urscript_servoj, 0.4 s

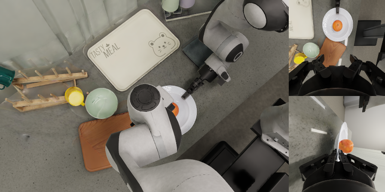R joints -6 48 -2 -137 85 113 39, 334 -108 72, 1 91 -41, -2 41 91, 7. L joints -26 -15 6 -162 3 147 23, 339 132 289, 0 0 -100, -100 1 0, 85. Camera 221 244 1208, 20 -19 -96, -69 -72 0
servoj([-0.0964, 0.8350, -0.0381, -2.3838, 1.4915, 1.9797, 0.6726]) # right
rq_move(235) # right
servoj([-0.4466, -0.2677, 0.1114, -2.8351, 0.0609, 2.5631, 0.4030]) # left
rq_move(0) # left

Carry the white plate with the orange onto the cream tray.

servoj([-0.1149, 0.8222, -0.0398, -2.3975, 1.4612, 1.9437, 0.7011]) # right
rq_move(254) # right
servoj([-0.4466, -0.2657, 0.1114, -2.8351, 0.0609, 2.5631, 0.4030]) # left
